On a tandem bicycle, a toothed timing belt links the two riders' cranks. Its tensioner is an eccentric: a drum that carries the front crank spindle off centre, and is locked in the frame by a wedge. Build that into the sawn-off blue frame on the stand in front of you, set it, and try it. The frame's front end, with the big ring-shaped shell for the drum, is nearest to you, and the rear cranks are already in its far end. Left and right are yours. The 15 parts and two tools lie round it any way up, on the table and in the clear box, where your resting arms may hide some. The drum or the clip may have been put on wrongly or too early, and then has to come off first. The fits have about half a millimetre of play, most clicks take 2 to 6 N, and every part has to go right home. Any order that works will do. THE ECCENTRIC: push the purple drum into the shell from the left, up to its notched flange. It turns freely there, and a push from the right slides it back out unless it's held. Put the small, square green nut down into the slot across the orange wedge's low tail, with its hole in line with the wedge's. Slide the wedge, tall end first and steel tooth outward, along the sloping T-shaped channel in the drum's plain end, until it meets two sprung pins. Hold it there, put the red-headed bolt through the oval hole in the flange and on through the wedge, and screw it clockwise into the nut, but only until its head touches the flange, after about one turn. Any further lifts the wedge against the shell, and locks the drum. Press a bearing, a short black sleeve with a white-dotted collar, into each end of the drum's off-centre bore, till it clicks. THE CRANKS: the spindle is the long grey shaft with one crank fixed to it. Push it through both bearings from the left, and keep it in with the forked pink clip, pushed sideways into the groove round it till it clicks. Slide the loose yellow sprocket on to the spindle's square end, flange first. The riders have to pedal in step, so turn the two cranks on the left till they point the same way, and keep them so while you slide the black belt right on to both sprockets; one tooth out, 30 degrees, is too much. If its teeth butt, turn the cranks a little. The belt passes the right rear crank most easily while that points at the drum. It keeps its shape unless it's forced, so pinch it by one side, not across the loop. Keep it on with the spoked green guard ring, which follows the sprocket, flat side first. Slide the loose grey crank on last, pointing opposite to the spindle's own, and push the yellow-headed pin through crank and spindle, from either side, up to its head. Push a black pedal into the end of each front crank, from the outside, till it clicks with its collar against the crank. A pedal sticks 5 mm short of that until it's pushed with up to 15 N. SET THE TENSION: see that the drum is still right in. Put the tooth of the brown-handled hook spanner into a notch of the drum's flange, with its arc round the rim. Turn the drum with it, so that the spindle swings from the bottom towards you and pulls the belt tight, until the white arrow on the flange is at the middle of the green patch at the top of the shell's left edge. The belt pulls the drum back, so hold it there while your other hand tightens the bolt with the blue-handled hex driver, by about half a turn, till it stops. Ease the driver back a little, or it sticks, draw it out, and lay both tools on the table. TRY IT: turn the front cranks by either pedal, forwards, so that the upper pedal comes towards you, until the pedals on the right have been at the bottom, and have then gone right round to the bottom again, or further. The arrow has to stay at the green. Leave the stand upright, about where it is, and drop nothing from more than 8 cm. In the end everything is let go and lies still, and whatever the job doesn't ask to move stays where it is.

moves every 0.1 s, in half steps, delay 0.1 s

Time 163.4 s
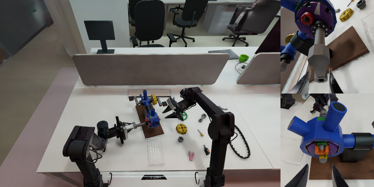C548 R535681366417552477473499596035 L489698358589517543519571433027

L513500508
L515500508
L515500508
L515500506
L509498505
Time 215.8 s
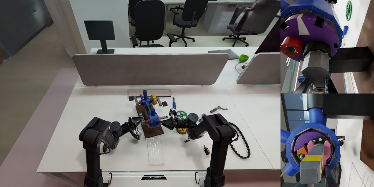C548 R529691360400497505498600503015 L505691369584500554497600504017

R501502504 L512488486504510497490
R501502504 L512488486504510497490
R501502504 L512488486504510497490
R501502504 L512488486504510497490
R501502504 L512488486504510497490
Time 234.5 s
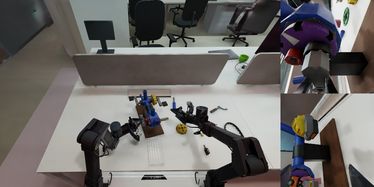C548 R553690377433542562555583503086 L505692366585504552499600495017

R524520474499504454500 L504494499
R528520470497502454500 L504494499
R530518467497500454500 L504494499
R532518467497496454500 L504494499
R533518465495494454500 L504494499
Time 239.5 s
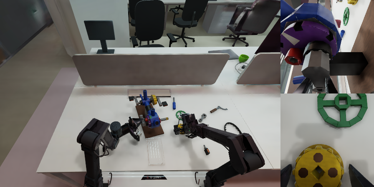C548 R572720365493586550599500513080 L505692366585504553499600495017

R500500498500500500460 L504494499
R498500498500498500460 L504494499
R500500498500500500460 L504494499
R500500498500500500460 L506494499
L504494499
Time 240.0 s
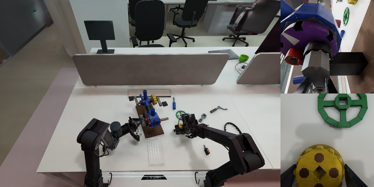C548 R572720365493586550599500513073 L505692366585504553499600495017

L504494499
L506494499
L504494499
L504494499
L504494499
L504494499
L504494499
L504494499
L504494499
L504494499
L504494499
L504494499
R500474500 L506494499
R500448500 L506494499
R498426500496500503490 L504494499
R498422498491500507490 L504494499
R496446486478500515490 L504494499
R493468481469502523490 L506494499
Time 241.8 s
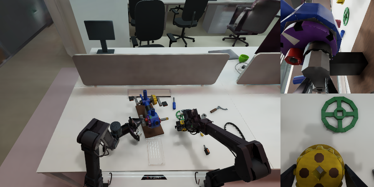C548 R571707365491587548599503514073 L505692366585504553499600495017

R491486479465504525490 L504494499
R489494481466506527490 L504494499
R486494484468506531490 L504494499
R484494486470508533490 L504494499
R482492490470510533490 L504494499
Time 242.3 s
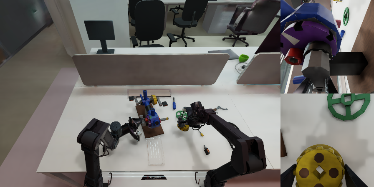C548 R570704362474593526597525506073 L505692366585504553499600495017

R483490492470510533490 L506494499
R483488494472512532490 L506494499
R483488494473512534490 L504494499
R484486498473514534490 L504494499
R484484500475516534490 L504494499
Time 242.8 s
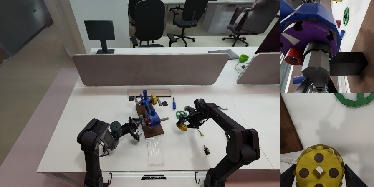C548 R567703361454588510588547490073 L505692366585504553499600495017

R482482505475516536490 L506494499
R483480507475518536490 L504494499
R485478510475518536490 L504494499
R485476510477518536490 L506494499
R486476514477520536490 L504494499
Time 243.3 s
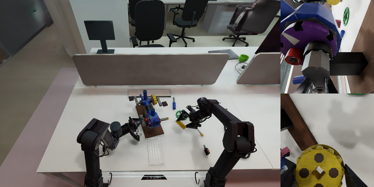C548 R564700363435576503572562469073 L505692366585504553499600495017

R486476516477520536490 L504494499
R489474520477522538490 L504494499
R489474520477522538490 L506494499
R487474522477522538490 L504494499
R487474524477522538490 L504494499
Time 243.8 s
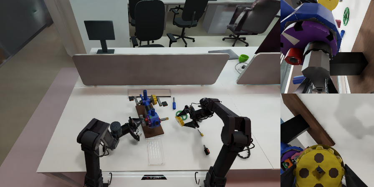C548 R563697367420559504549570448073 L505692366585504553499600495017

R484474527477520538490 L504494499
R482474527479520537490 L506494499
R466478517482516531490 L504494499
R459482508487512524490 L504494499
R458484504490508518490 L504494499
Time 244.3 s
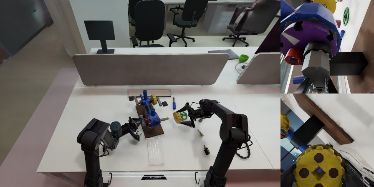C548 R558695371410542508525568431073 L505692366585504553499600495017

R468480503496506515490 L504494499
R476482500497504510490 L504494499
R477484497499502508490 L504494499
R479484497501500508490 L506494499
R482486499501500506490 L504494499
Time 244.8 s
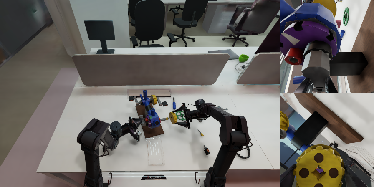C548 R552694371408538510520567428073 L505692366585504553499600495017

R483486496501500506490 L504494499
R483488496501500506490 L504494499
R488490498 L504494499
R494490501 L506494499
R498488500 L504494499
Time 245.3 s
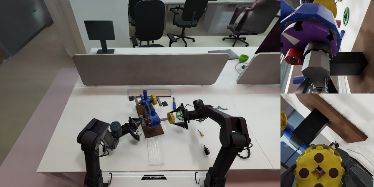C548 R548694370408537510519567428073 L505692366585504553499600495017

R498488500 L504494499
R498488500 L504494499
R498490500 L504494499
R498490500 L504494499
R500492500 L504494499
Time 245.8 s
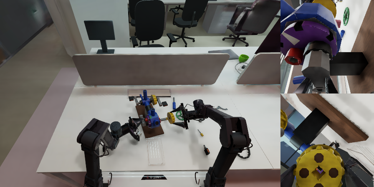C548 R548693370408537510519567428073 L505692366585504553499600495017

R500494500 L504494499
L504494499
L504494499
L504494499
L504494499
L506494499
R496500499 L504494499
R493500497501500504490 L504494499
R490502497 L504494499
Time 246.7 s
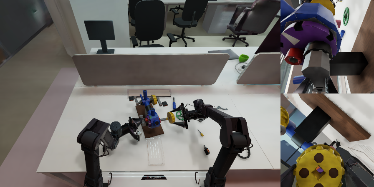C548 R548692370407535510518568429073 L505692366585504553499600495017

R490504497501498506490 L504494499
R490502497 L506494499
R492502497 L504494499
R491506495 L504494499
R492504497 L504494499
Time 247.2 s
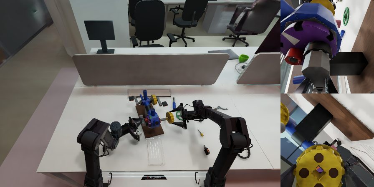C548 R546692370406533510516569430073 L505692366585504553499600495017

R489504496 L504494499
R485502494 L504494499
R481502493 L504494499
R479502493 L506494499
R478502491 L506494499
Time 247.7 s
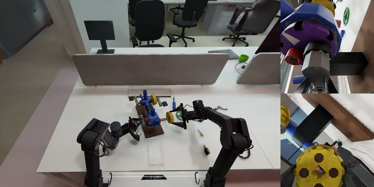C548 R546692370406533512515569429073 L505692366585504553499600495017

R480502491 L504494499
R480502489 L504494499
R480500489 L504494499
R480500489 L506494499
R480502489 L506494499
R480502489 L504494499
R480502489 L504494499
R480500489 L506494499
R480502489 L506494499
R480502489 L504494499
R480500489 L504494499
R480500489 L504494499
R488500490 L506494499
R493502493 L506494499
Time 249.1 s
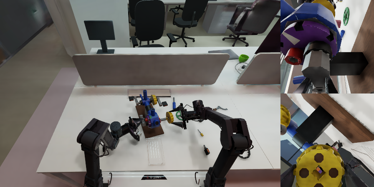C548 R546692370407534513515569429073 L505692366585504553499600495017

R499502492498494502490 L504494499
R503502495 L504494499
R508502497 L506494499
R512504500 L506494499
R510506501 L504494499
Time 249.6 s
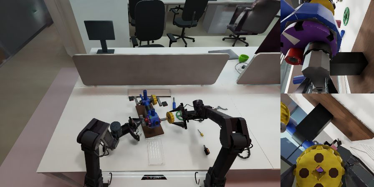C548 R547692370406533510516569430073 L505692366585504553499600495017

R504506499 L504494499
R500506500 L506494499
R500506500 L506494499
R500506500 L504494499
R500506500 L504494499
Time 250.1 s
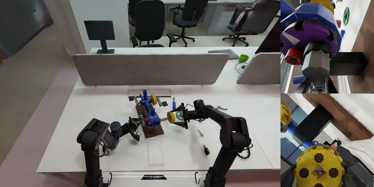C548 R548692370406533510517569430073 L505692366585504553499600495017

R500504500 L506494499
L506494499
L506494499
L504494499
L504494499
L506494499
L506494499
L504494499
R496502499 L504494499
R494502499 L506494499
R492502497 L506494499
R489502496498500502490 L504494499
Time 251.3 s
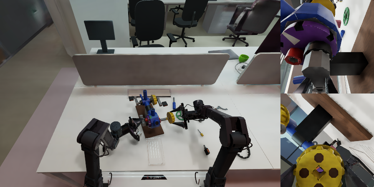C548 R548693370406533510517569430073 L505692366585504553499600495017

R492502497 L504494499
R492498497 L506494499
R492496497 L504494499
R491496495 L504494499
R490496497 L506494499
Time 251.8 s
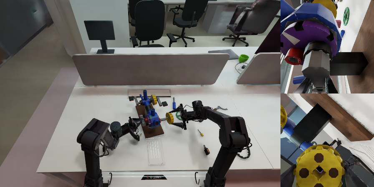C548 R546693370406532509516568429073 L505692366585504553499600495017

R487496496 L506494499
R487496496 L504494499
R487498496 L504494499
R492498497 L506494499
R494498499 L506494499
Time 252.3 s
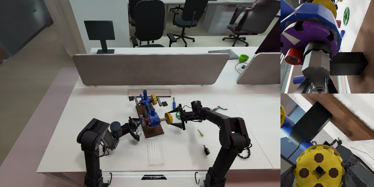C548 R544693369405531509516569429073 L505692366585504553499600495017

L504494499
L504494499
L506494499
L506494499
L504494499
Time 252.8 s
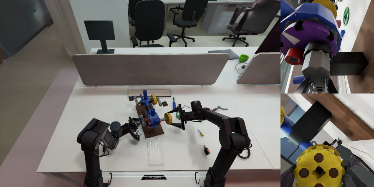C548 R543693369406532509516568429073 L505692366585504553499600495017

L504494499
L506494499
L506494499
L504494499
L504494499
L506494499
R494500499 L506494499
R487498496 L504494499
R483498494 L504494499
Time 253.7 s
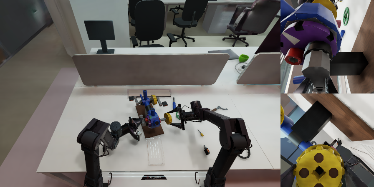C548 R543693369406532510516569429073 L505692366585504553499600495017

R483500496 L506494499
R485500496 L506494499
R485500496 L504494499
R483500494 L506494499
R483500494 L506494499
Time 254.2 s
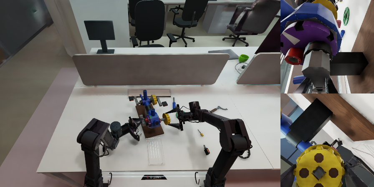C548 R540693368406532510515569429073 L505692366585504553499600495017

R485500496 L504494499
R493500497 L504494499
R494500499 L506494499
R496500499 L506494499
R496500499 L504494499
R496500499 L504494499
L506494499
L506494499
L506494499
L506494499
L504494499
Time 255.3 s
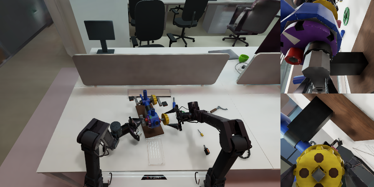C548 R538693367406532510516569429073 L505692366585504553499600495017

L504494499
L506494499
R493500497 L506494499
R487498494 L504494499
R481498493 L504494499
R478498491 L506494499
R485498492498498502490 L506494499
R485498492 L506496499
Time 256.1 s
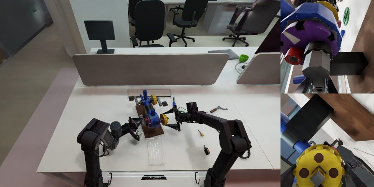C548 R535693367406532510516569429073 L505692366585504553499600495017

R482496490 L504496499
R486496490 L504494499
R484498490 L506494499
R486498490 L506496497
R491498491 L506496499
